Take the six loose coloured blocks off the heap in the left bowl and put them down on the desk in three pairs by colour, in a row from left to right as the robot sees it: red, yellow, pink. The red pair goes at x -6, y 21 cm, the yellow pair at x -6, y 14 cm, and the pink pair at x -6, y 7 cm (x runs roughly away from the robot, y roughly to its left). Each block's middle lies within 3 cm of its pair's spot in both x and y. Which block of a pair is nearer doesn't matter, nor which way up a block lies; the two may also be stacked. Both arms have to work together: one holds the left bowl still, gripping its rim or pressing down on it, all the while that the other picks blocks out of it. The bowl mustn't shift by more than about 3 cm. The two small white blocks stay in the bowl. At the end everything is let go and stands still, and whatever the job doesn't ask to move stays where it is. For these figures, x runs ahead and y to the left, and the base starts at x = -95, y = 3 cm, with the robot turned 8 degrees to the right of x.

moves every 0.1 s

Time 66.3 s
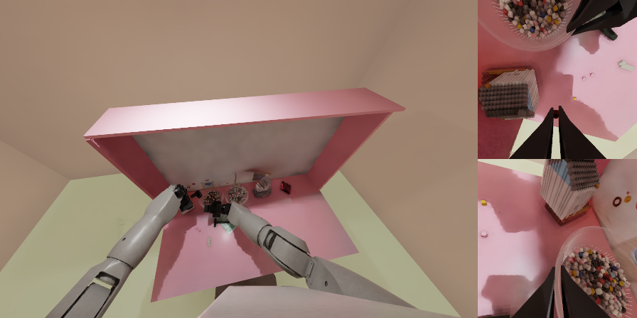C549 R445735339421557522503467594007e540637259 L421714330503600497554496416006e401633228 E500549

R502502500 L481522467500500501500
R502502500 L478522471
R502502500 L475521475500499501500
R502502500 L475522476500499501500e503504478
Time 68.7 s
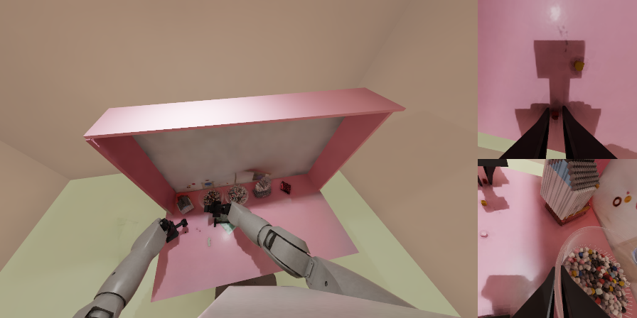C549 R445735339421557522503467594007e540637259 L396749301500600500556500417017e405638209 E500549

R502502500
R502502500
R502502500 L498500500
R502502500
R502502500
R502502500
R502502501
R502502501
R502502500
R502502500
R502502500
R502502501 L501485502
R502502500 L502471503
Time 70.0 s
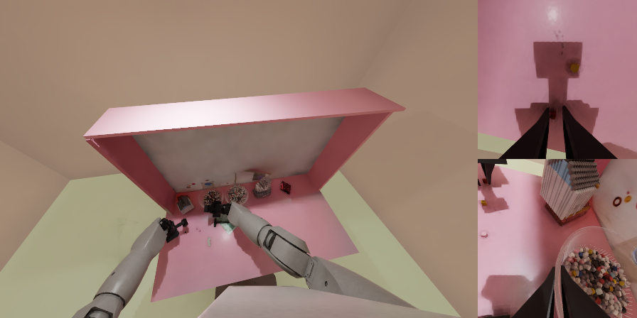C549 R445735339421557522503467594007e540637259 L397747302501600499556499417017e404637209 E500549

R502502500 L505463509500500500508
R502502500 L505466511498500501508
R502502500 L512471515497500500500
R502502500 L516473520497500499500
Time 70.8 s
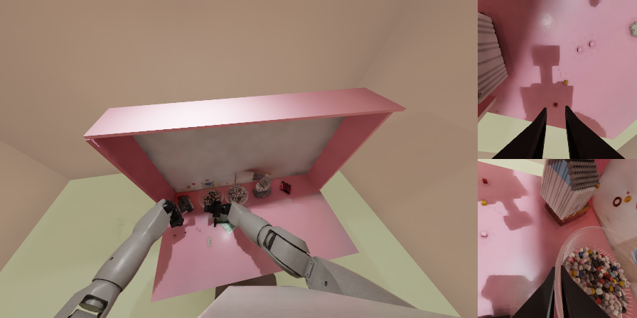C549 R445735339421557522503467594007e540637259 L409725314505599490558489419024e400634218 E500549

R502502500 L518476526498500499500
R502502500 L518476526498500499500
R502502500 L519477527498500499500
R502502500 L519478528498499499500e511503526
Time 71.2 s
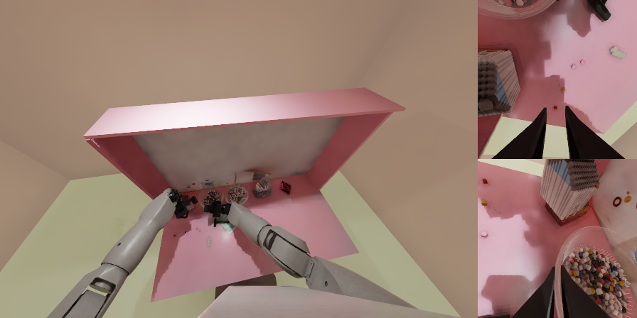C549 R445735339421557522503467594007e540637259 L417716323507599486557484420024e401633227 E500549

R502502501 L522484529498499499500e516505528
R502502500 L529491528497499498500
R502502500 L531498527497500497500
R502502500 L530502528498500498500
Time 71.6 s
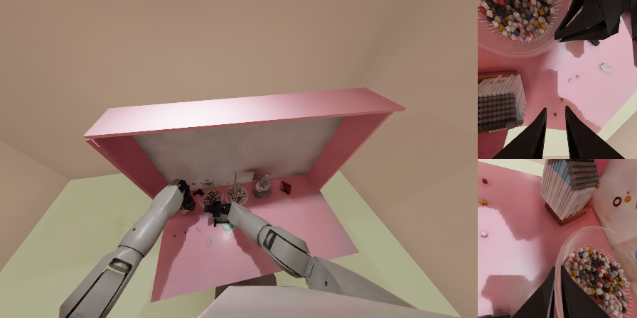C549 R445735339421557522503467594007e540637259 L427714333510598481557479421024e408635239 E500549

R502502501 L529507527497499498500
R502502500 L529510526497499498500
R502502500 L530512526
R502502500 L531512525
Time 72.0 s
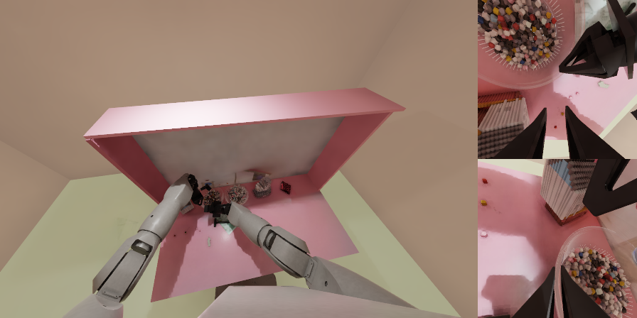C549 R445735339421557522503467594007e540637259 L437718342512597478558475423024e418636251 E500549

R502502500 L531512525
R502502500 L531512524
R502502500 L530513524
R502502500 L530514524
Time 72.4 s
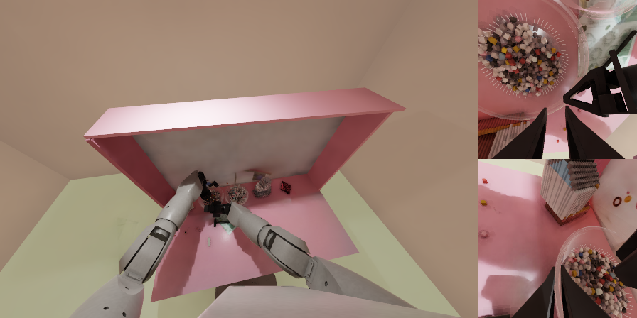C549 R445735339421557522503467594007e540637259 L447723351512597478558475423024e430636260 E500549

R502502500 L520508515
R502502501 L518509512
R502502500 L514513512
R502502500 L512517509
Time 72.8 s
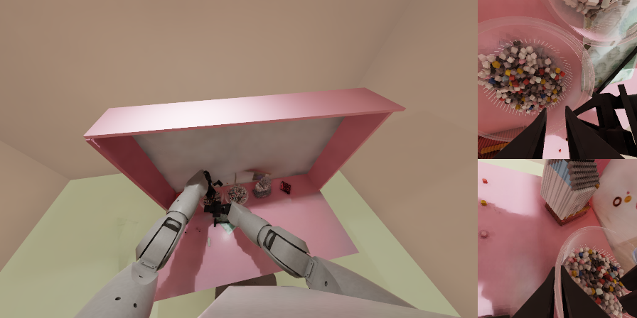C549 R445735339421557522503467594007e540637259 L453729355511597478558475422024e439634267 E500549

R502502500 L513508507e521499509
R502502500 L511506506e518500507
R502502501 L509509504
R503502500 L507511502
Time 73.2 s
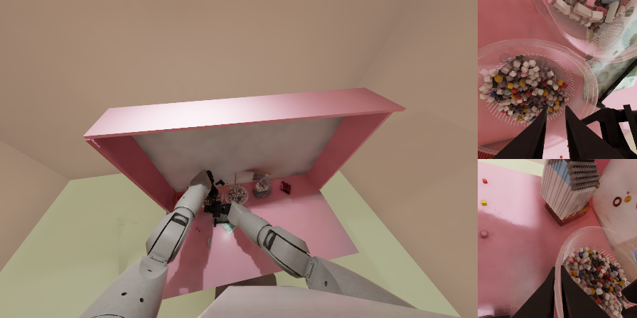C549 R445735339421557522503467594007e540637259 L456732358512597478558476422024e445633271 E500549

R502502500 L507509502
R502502500 L507507502
R502502500 L506505504
R502502501 L505505504
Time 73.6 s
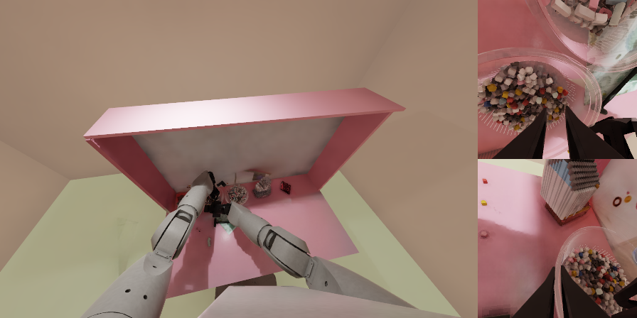C549 R445735339421557522503467594007e540637259 L457735358512597478558475422024e449632274 E500549

R502502500 L505506503
R502502500 L505504502
R502502501 L504501501
R502502500 L502500501
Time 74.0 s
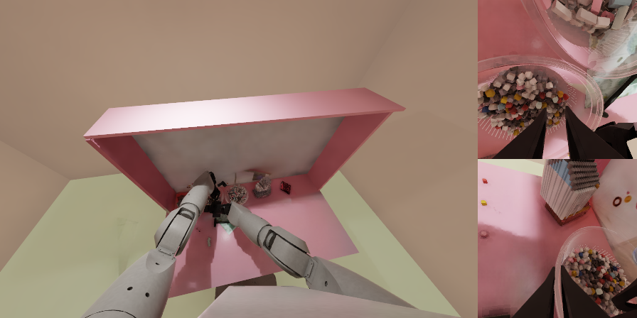C549 R445735339421557522503467594007e540637259 L458736358512597478558475422024e451631276 E500549

R502502500
R502502500
R502502500
R502502500
R502502501
R503502501
R503502500 L503505499
R502502500 L504508499
R502502501 L507508498
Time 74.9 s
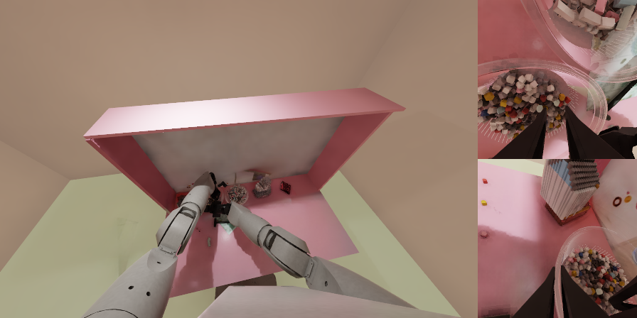C549 R445735339421557522503467594007e540637259 L459738358511597478558476422024e453630277 E500549

R502502501 L507507498
R502502500 L505506499
R502502500 L504506499
R502502501 L504506500
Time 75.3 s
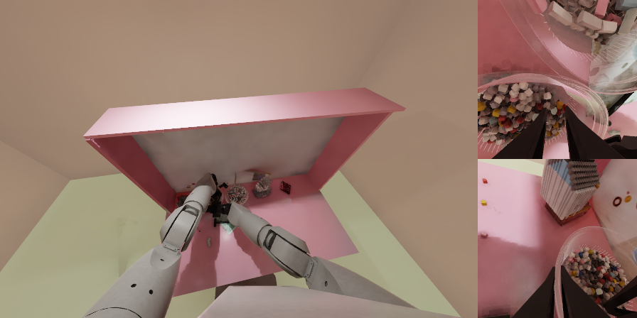C549 R445735339421557522503467594007e540637259 L460741358511597478558476422024e455629278 E500549

R502502501 L503503500
R502502500 L502500501
R502502500
R502502500
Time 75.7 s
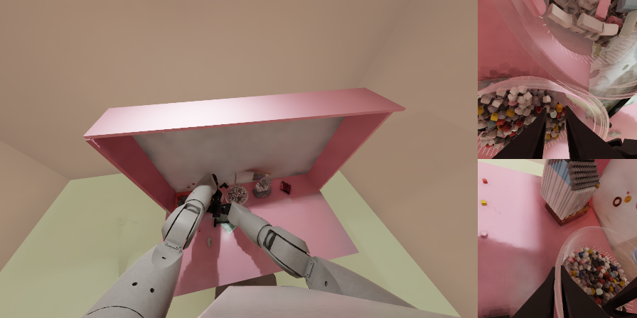C549 R445735339421557522503467594007e540637259 L461741358511597478558476422024e457628280 E500549

R502502500
R502502500
R502502500
R502502500
R502502501
R502502500 L502505498
R502502500 L503509497
R502502500 L504508497
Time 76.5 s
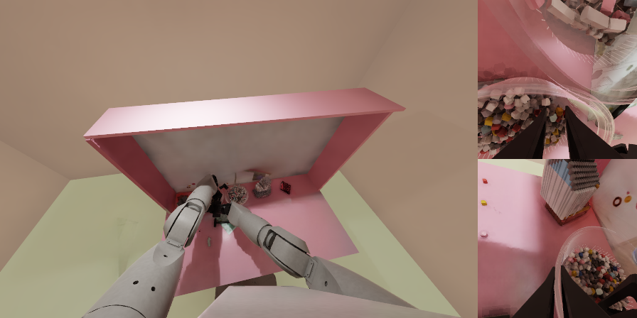C549 R445735339421557522503467594007e540637259 L461743357511597478558476422024e458627281 E500549

R502502500 L504503499
R502502500 L504502500501500500495
R502502500 L501502499500500500495
R502502500 L498502498500500500492
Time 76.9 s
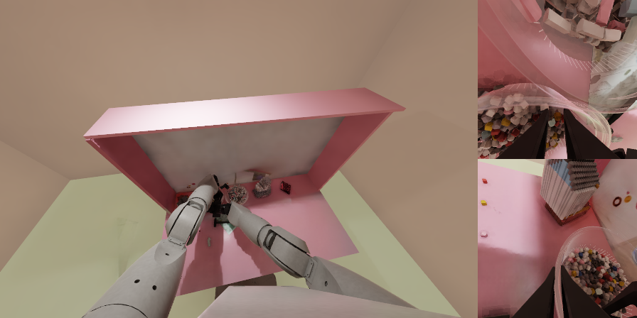C549 R445735339421557522503467594007e540637259 L463743358512597479558476422018e460626282 E500549

R502502500 L497502498500500501492
R502502500 L497502497500500501493
R502502500 L498502497499500500495
R502502500 L497501499500500500495e500499502
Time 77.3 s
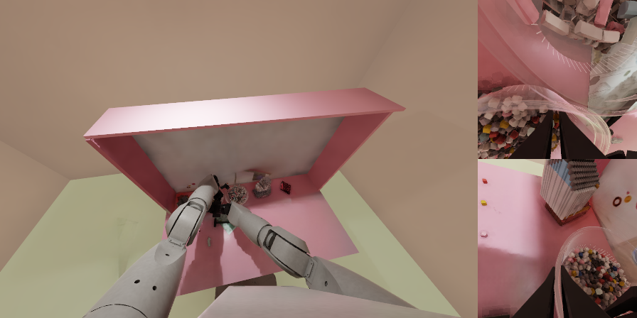C549 R445735339421557522503467594007e540637259 L462744358512597479557476422005e460626282 E500549

R502502500 L498500499499500501495
R502502500 L502501499
R502502500 L503500500e499501499
R502502500 L503499501e498502497
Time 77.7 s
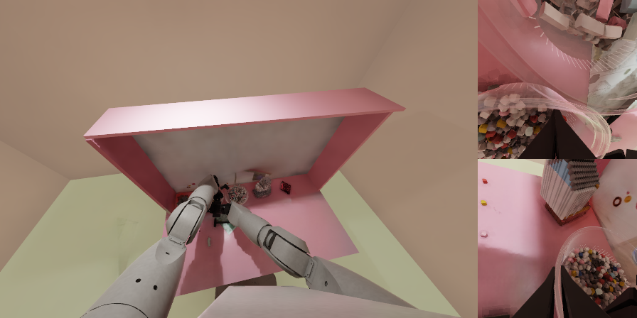C549 R445735339421557522503467594007e540637259 L463744357512597478558475422000e459626282 E500549

R502502500 L497499502
R502502500 L496489503
R502502500 L497479504
R502502500 L495461505
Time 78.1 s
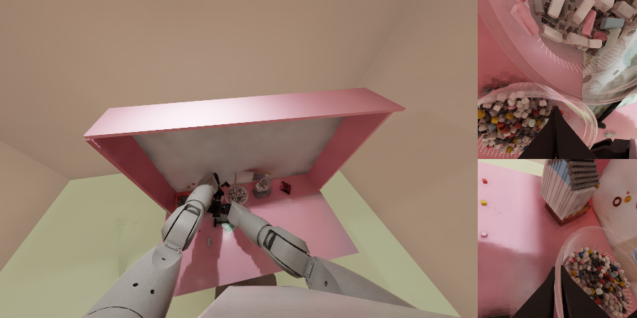C549 R445735339421557522503467594007e540637259 L464737359513597478558475422000e455629278 E500549

R502502500 L490449502
R502502500 L492464499e471514475
R502502500 L495483498e487508486
R502502500 L502500496
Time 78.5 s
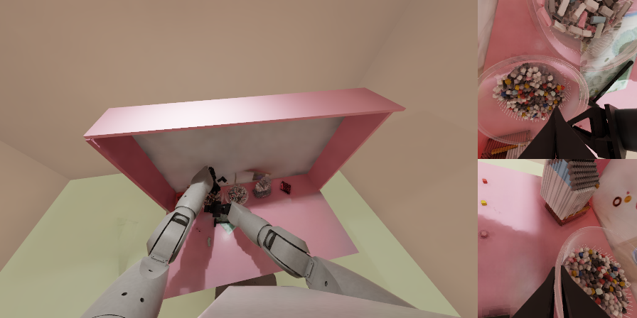C549 R445735339421557522503467594007e540637259 L459725361511597480559477422000e446633271 E500549

R502502500 L507505494
R502502500 L507503496
R502502500 L507501497
R502502500 L507501498
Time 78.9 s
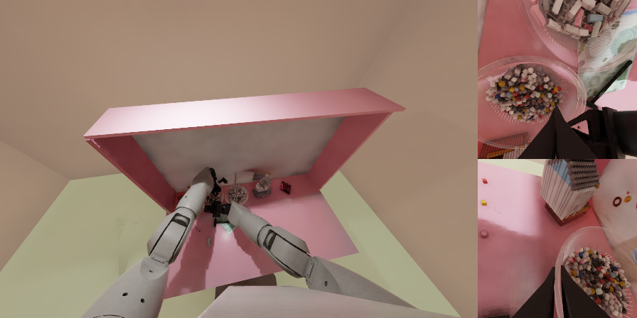C549 R445735339421557522503467594007e540637259 L460726359511597479558476422000e446634270 E500549

R502502500 L503501499
R502502500
R502502500
R502502500
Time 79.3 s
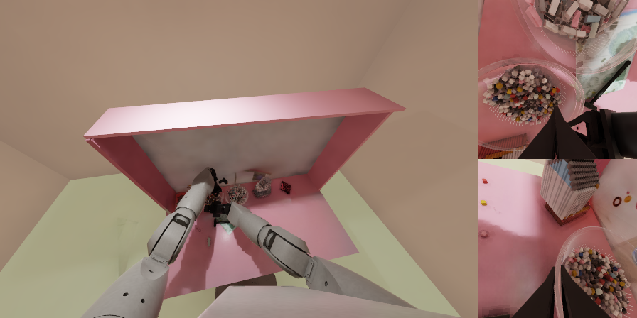C549 R445735339421557522503467594007e540637259 L461727359511597478558476422000e446634270 E500549

R502502500
R502502500
R502502500 L498501499501508498520
R502502500 L497502498502516497520
R502502500 L496503498502519496513
R502502500 L492504500502519497500
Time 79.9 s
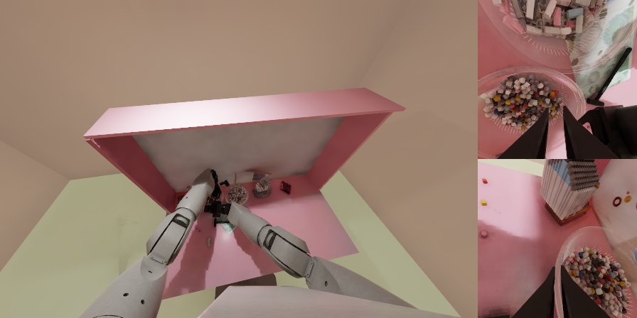C549 R445735339421557522503467594007e540637259 L462728358512597478538475411018e445634270 E500549

R502502500 L492503501502519497500
R502502500 L493503501502519497500
R502502500 L494504500501519497500
R502502500 L493505499501519497500
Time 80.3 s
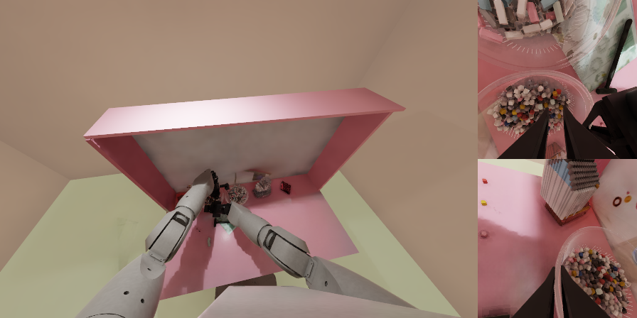C549 R445735339421557522503467594007e540637259 L461730357511597477510476403018e444633272 E500549

R502502500 L494504501502519497500
R502502500 L494504501502519497500
R502502500 L493505501502519497500
R502502500 L493504501502519497500
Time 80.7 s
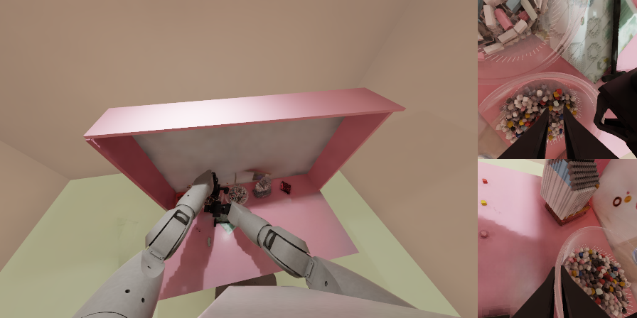C549 R445735339421557522503467594007e540637259 L460732357509597476481478404018e443632273 E500549

R502502500 L493504501502519497500
R502502500 L493504501502519497500
R502502500 L493505500502519497500
R502502500 L494504500502519497500
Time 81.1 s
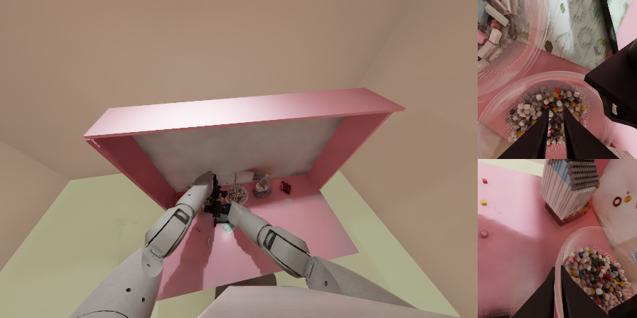C549 R445735339421557522503467594007e540637259 L459735356508597477453483413018e443631274 E500549

R502502500 L494504500502512498500
R502502500 L494504501501504499500
R502502500 L494503501
R502502500 L496501501
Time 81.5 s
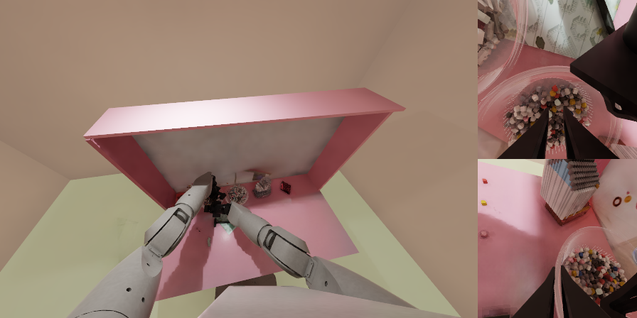C549 R445735339421557522503467594007e540637259 L457736356507597477448484416018e442630274 E500549

R502502500
R502502500
R502502500
R502502500
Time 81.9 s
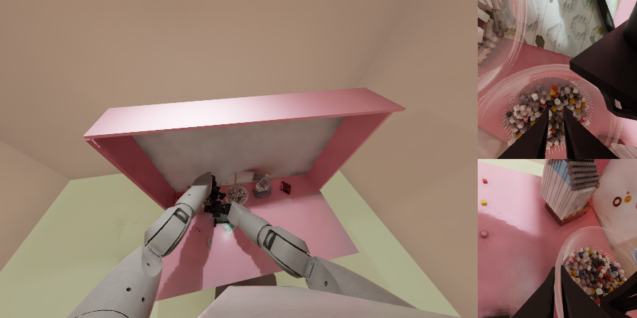C549 R445735339421557522503467594007e540637259 L457736356507597477448484416018e442630274 E500549

R502502500
R502502500
R502502500
R502502500 L501504499
R502502500 L503507498
R502502500 L504508497
R502502500 L506508497
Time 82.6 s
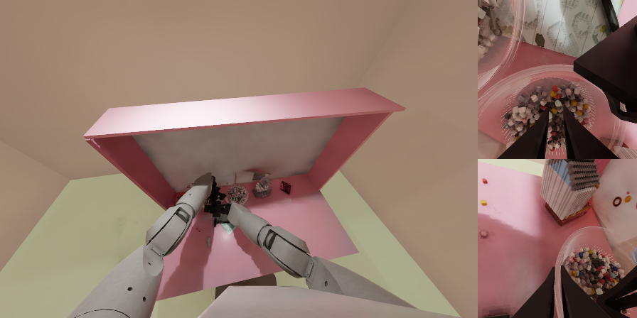C549 R445735339421557522503467594007e540637259 L457738356507597478448485416018e444630275 E500549

R502502500 L507508498
R502502500 L506507499
R502502500 L506506499
R502502500 L504503499
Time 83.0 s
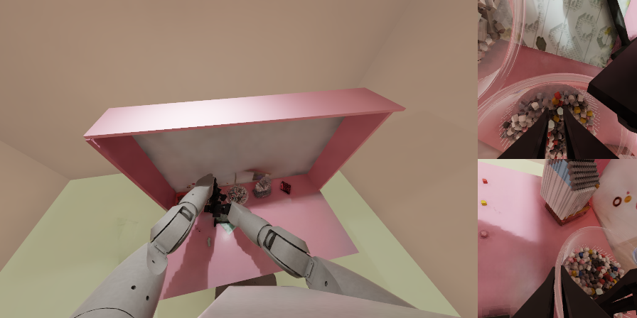C549 R445735339421557522503467594007e540637259 L458741355507597478448485416018e447630276 E500549

R502502500 L503501499
R502502500
R502502501
R502502500
R502502500
R502502500
R502502501
R502502501 L501503499
R502502500 L502506498
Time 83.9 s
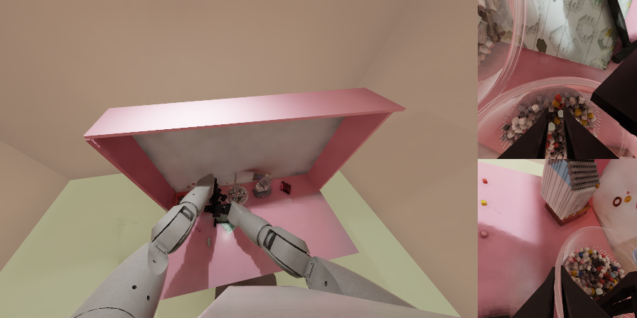C549 R445735339421557522503467594007e540637259 L459741355507597477448484416018e447630276 E500549

R502502500 L502508497
R502502500 L502505498
R503502500 L501503499
R503502500 L500503500
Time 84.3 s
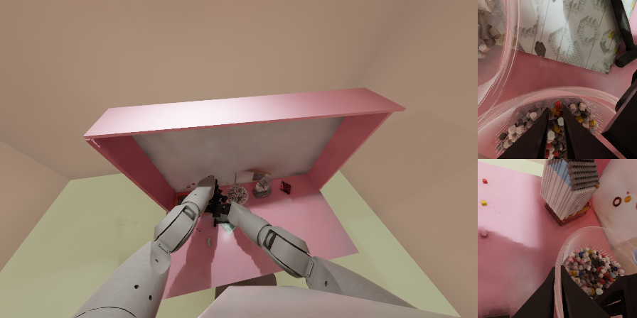C549 R445735339421557522503467594007e540637259 L460743354507597477447484416018e449629277 E500549

R502502500 L500503500
R502502500
R502502500
R502502501
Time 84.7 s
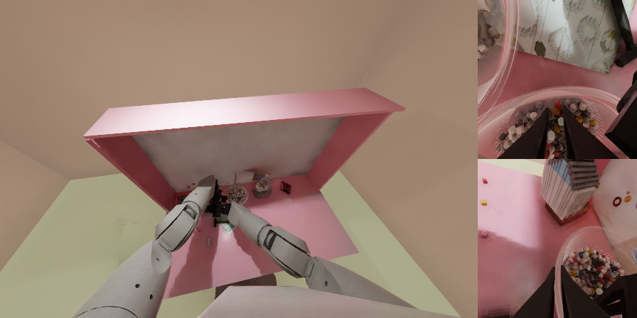C549 R445735339421557522503467594007e540637259 L460744354507597477447484417018e450629278 E500549

R502502500
R502502500
R502502501
R502502500
R502502500 L500500500500500500495
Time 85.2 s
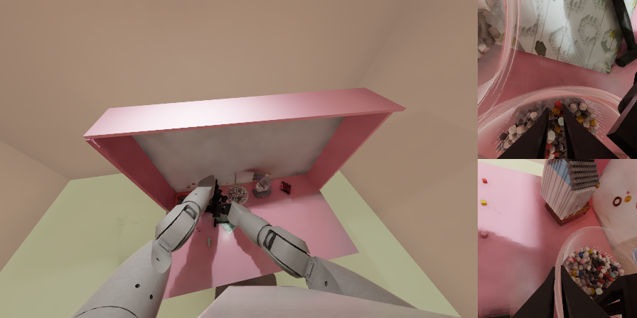C549 R445735339421557522503467594007e540637259 L460744354507597477447485417018e450629278 E500549

R502501500 L500500500500500500495
R502502500 L499500500500500500493
R502502500 L499500499499500501494
R502502500 L499500499499500501495
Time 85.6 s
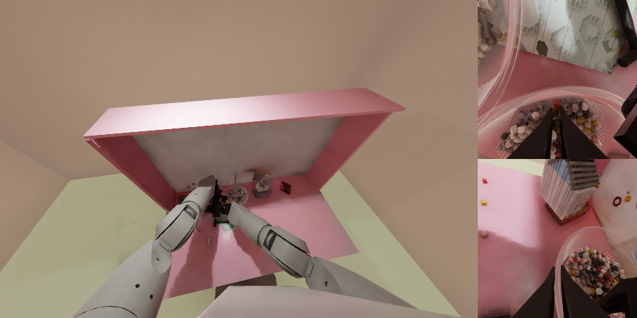C549 R445735339421557522503467594007e540637259 L460744355507597478447485416008e450629278 E500549

R502502500 L499500499500500500495
R502502500 L499500499500500500495
R502502500 L499500499500500500495
R502502500 L497489502500500500506
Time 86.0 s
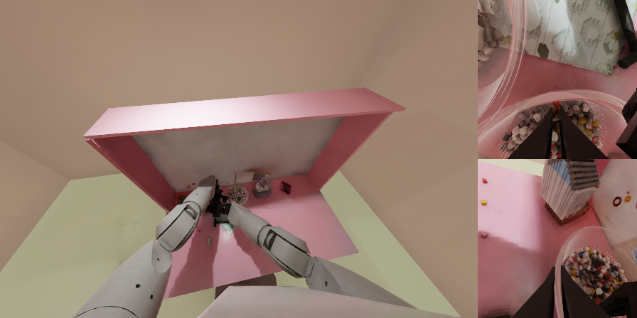C549 R445735339421557522503467594007e540637259 L461743355507597477447484417008e449629277 E500549

R502502500 L496479505
R502502500 L496465506
R502501501 L494471502
R502502501 L495463502
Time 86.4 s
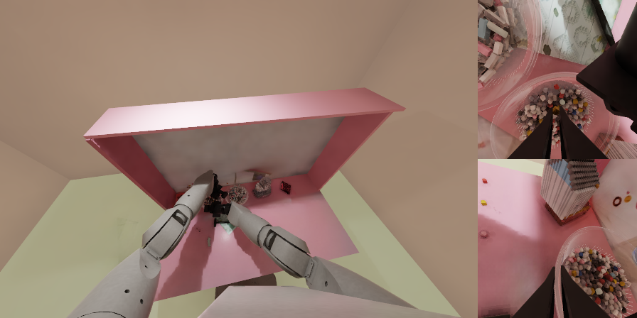C549 R445735339421557522503467594007e540637259 L460731357507597478447485417008e440631272 E500549

R502502500 L495476499
R502502500 L499491500
R502502500 L497501499
R502502500
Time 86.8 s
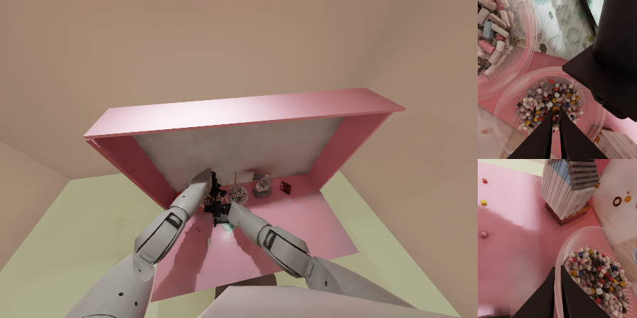C549 R445735339421557522503467594007e540637259 L459726356507597478447485417008e436632270 E500549

R502501500
R502502501
R502502500
R502502500
R502502501
R502502500
R502501500
R502502501
R502502501
R502502500
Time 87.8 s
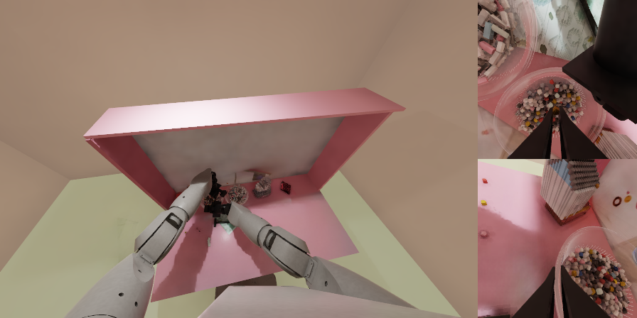C549 R445735339421557522503467594007e540637259 L459727356507597478447485417008e436632270 E500549

R502502500
R502501500
R502501500 L488492498
R502502500 L476484495
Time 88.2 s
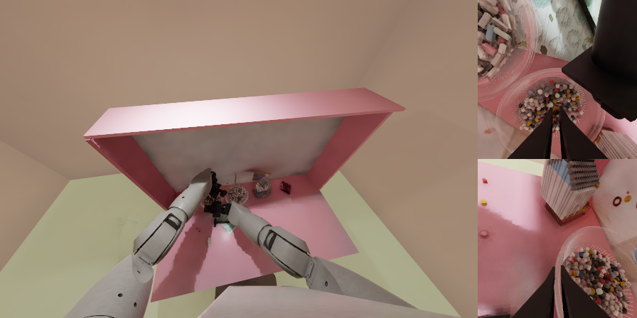C549 R445735339421557522503467594007e541637259 L459725356508597478446486417008e434632269 E500549

R502502501 L464481491
R501502500 L458482490
R502501501 L460487485
R501501501 L464490480
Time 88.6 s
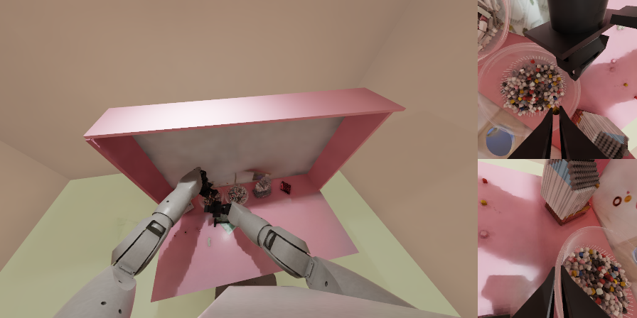C549 R445735339421557522503467594007e540637259 L445717352508597479447486416008e422631262 E500549

R501502500 L469494475499499501500
R501502500 L470497471499497501500
R502501501 L471501468501492501500e464495469
R502501500 L473503467502488500500e463495465
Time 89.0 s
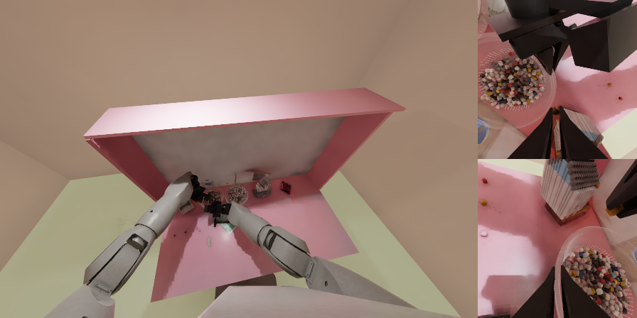C549 R445735339421557522503467594007e540637259 L436716342510598481454487412008e410631251 E500549

R502502500 L470504467502487501500
R502502500 L472505465502487501500
R502502501 L475507464502487500500
R501501501 L478508463502487500500
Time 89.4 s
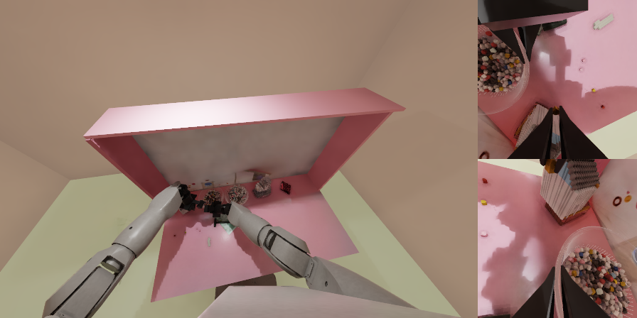C549 R445735339421557522503467594007e540637259 L426717330513598488472492404008e399630236 E500549

R502502500 L479513464501486500500
R502502500 L481517464501487500500
R501501501 L487523467502487500500
R502502501 L490526468502487500500
